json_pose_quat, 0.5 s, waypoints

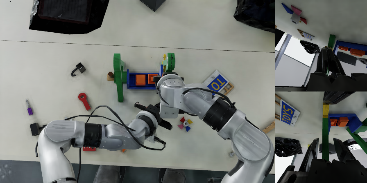R 366 -46 122, 48 3 -87, -9 100 -1, 38. L 302 -48 50, 65 -48 -58, 36 88 -32, 0. Camera 145 19 834, 24 2 -97, 10 -100 0
{"right": {"position": [0.366, -0.046, 0.122], "rotation": [0.250, -0.043, 0.967, 0.005], "gripper": 0.038}, "left": {"position": [0.302, -0.048, 0.050], "rotation": [0.396, 0.101, 0.884, -0.228], "gripper": 0.000}}

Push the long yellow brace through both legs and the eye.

{"right": {"gripper": 0.039}, "left": {"position": [0.287, -0.050, 0.058], "rotation": [0.398, 0.101, 0.883, -0.226]}}
